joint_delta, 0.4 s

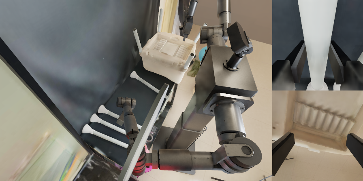R joints 78 25 -42 -120 130 105 49, 176 -491 371, -1 -1 -100, -1 -100 1, 64. L joints 4 81 18 -76 107 -60 -60, 539 122 38, 32 -8 -94, 25 97 0, 24. Camera 337 602 1076, 11 -58 -80, -98 -20 0

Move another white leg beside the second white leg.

R500500500500500500500493 L502500501499503504500476
